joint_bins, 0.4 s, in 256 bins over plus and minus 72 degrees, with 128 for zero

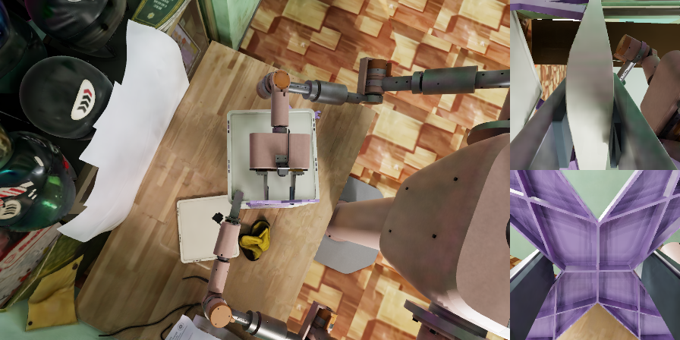R joints 143 -98 -114 -62 98 91 -72, 373 100 626, -42 90 -13, 90 43 10, 55. L joints -97 -90 93 -107 -84 78 -24, 472 132 518, 20 -98 0, 0 0 100, 15. Camera 406 157 1360, 7 -13 -99, -90 -43 -1

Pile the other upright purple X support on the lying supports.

131 130 125 126 132 126 131 55 128 128 128 128 128 128 128 0
